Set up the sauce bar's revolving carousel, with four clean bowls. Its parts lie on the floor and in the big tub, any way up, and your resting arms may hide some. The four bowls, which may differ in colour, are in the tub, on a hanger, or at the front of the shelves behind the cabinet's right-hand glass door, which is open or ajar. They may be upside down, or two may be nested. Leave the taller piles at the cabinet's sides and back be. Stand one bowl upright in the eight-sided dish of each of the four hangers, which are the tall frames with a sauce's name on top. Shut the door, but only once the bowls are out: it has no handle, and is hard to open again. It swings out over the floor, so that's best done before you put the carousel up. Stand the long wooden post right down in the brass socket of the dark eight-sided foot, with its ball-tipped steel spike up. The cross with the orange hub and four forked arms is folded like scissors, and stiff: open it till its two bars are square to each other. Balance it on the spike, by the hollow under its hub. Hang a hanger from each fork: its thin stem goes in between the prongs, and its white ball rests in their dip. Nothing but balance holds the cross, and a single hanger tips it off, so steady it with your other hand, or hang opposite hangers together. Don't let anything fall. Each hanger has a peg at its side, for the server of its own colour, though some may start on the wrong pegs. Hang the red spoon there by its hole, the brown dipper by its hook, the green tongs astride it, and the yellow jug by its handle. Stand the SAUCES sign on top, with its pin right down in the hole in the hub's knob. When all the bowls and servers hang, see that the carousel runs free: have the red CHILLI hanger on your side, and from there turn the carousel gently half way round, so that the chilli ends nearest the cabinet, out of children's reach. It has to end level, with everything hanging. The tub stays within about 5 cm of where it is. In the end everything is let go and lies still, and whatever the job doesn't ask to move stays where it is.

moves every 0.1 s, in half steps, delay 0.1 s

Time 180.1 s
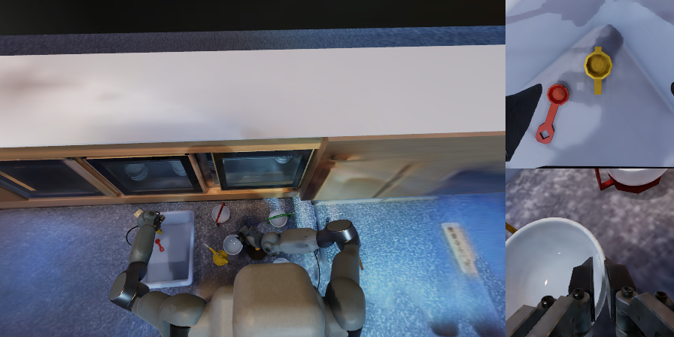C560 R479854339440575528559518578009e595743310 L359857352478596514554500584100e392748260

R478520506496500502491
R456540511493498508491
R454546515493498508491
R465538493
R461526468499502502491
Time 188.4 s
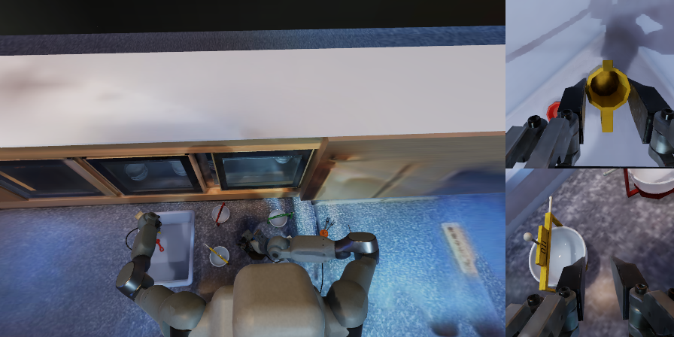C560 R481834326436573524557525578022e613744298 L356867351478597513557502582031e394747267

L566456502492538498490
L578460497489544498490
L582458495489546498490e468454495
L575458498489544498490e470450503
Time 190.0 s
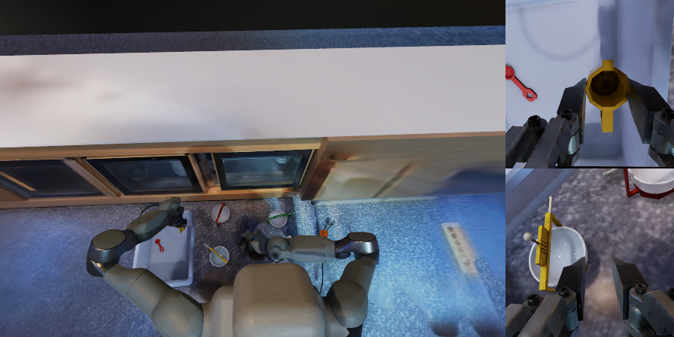C560 R481834326436573524557525578022e613744298 L404838347493600500600507495031e385699286

L571444493487552502490
L571452490487550502490
L566462490487548502490e577430563
L552486491488538500490e570456555
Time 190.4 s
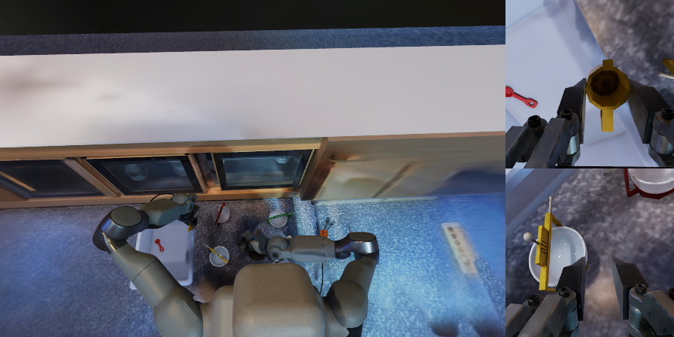C560 R481834326436573524557525578022e613744298 L420828345493600494591504460031e397683301

L537506492493530500490
L518536490495522501490
L514556487496516500490e550524541
L500578488497508501490e552540542
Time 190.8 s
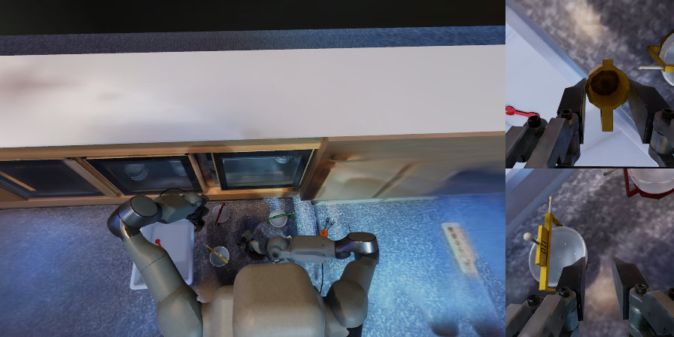C560 R481834326436573524557525578022e613744298 L428832343493599490581500442031e408681309

L486586492
L481584489
L488576493
L493558500e535542520
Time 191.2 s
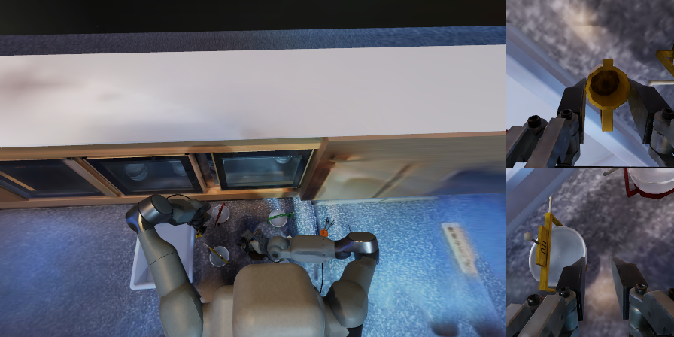C560 R481834326436573524557525578022e613744298 L427848341492599489580500440031e415691315

L495544501e537530519
L489520503
L490506501
L497500505
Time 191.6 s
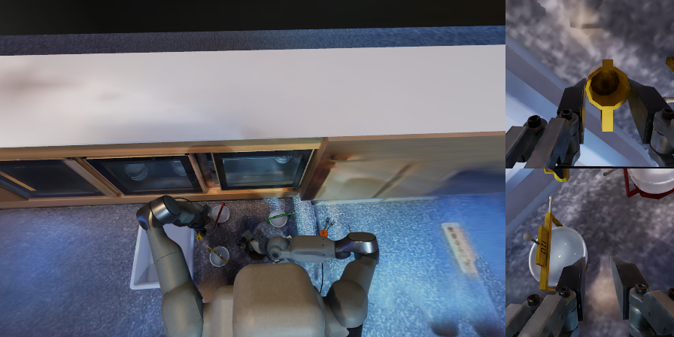C560 R481834326436573524557525578022e613744298 L426856340492599489580500440031e419697318

L499500506
L500500504
L500498504
L500498504
L500498504
L500498504
L500498504
L498498503
L498498503
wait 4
L516518481495500501490
L529532466489502503490
L528528468492502502490
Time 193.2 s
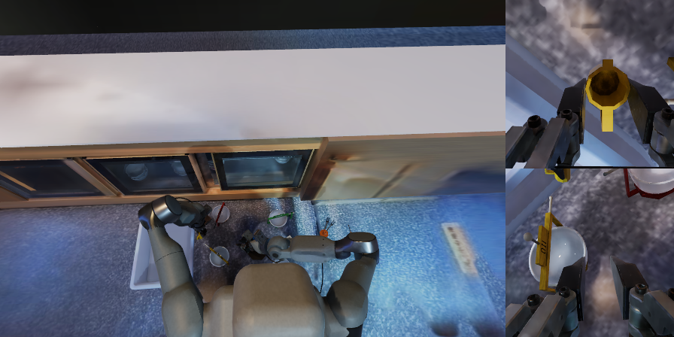C560 R481834326436573524557525578022e613744298 L427857339490599487580500440031e421698319

L523516476495502501490e536510514
L523512476e538504515
L517508482
L512504479
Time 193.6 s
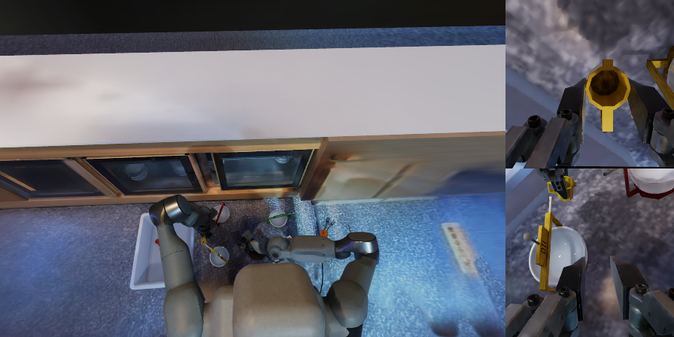C560 R481834326436573524557525578022e613744298 L433860335490598485579499439031e427700321

L517502480
L517502482
L517500487e519496507
L516500488e521496508
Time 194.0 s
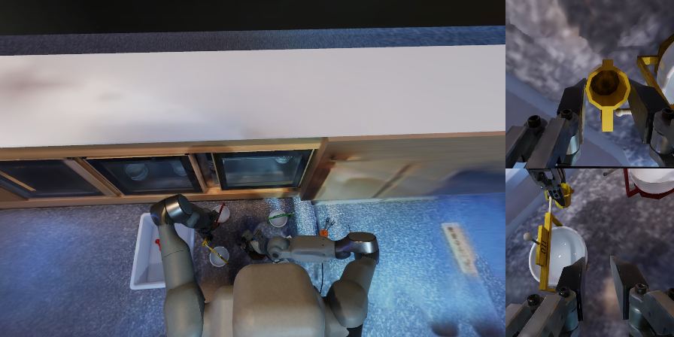C560 R481834326436573524557525578022e613744298 L435861332489598484579499439031e428700322

L514500485
L508500486
L509506489
L510510494
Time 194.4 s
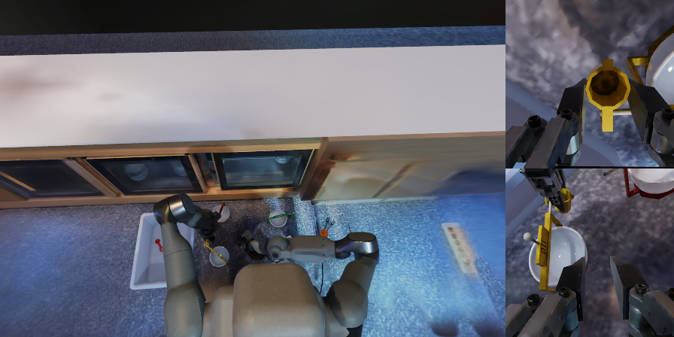C560 R481834326436573524557525578022e613744298 L437861330489598484579499439031e431700322

L510512494
L506508497
L504504498
L504502498
